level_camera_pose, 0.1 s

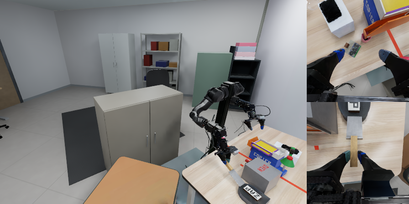R 485 742 730, 20 89 -40, -89 -1 -45, 18. L 883 693 1050, 10 76 -64, -99 1 -14, 94. Camera 843, 0 39 92, 100 0 0
R621686433520589460411499455018 L721673513510576436401501486094

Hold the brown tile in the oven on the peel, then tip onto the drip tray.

R620685434521589459411500455004 L721673513510576436401501486095
